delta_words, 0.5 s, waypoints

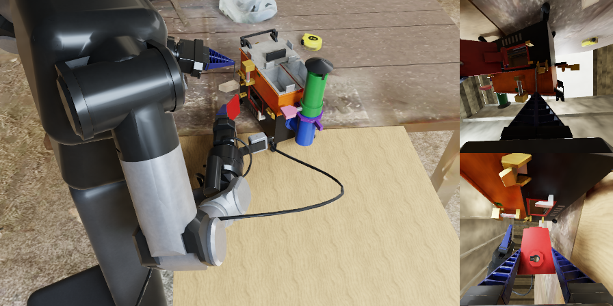R -8 802 897, 9 3 99, 12 99 -5, 62. L 2 715 1016, 96 28 7, -4 -10 99, 2. Camera 895, 0 73 69, 100 0 0

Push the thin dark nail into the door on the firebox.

R left 11 down 3 away 34 tipaway 2 cw 2 tipleft 6 close 41 L right 10 down 2 near 6 tipnear 5 ccw 5 tipright 1 close 2
